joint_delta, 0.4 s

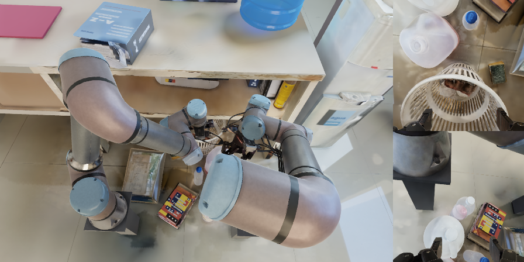R joints 71 -108 142 -99 -85 -20, 211 -213 464, -37 21 -90, 1 98 22, 67. L joints 28 -68 125 -158 -76 -68, 421 -59 394, 31 -5 -95, -12 99 -9, 87. Camera -198 -49 1362, 53 0 -85, 3 -100 2

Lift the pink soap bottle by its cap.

R507505512498496504499 L500500500500500500501
